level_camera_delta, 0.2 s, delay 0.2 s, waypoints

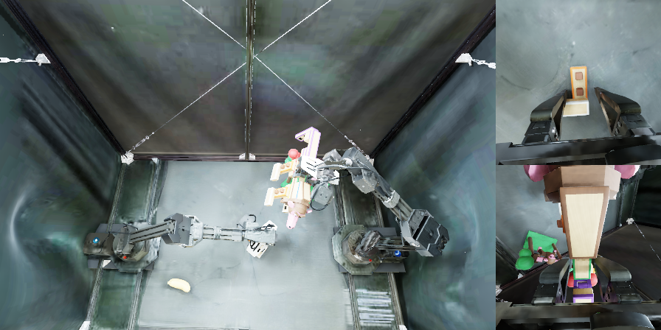R 189 869 391, -48 87 9, -85 -49 18, 31. L 58 1209 248, -19 97 16, 62 -1 78, 51. Camera 1241, 1 89 45, 100 -2 0

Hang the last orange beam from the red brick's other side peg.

R499500499500499501469 L495515503500500502501
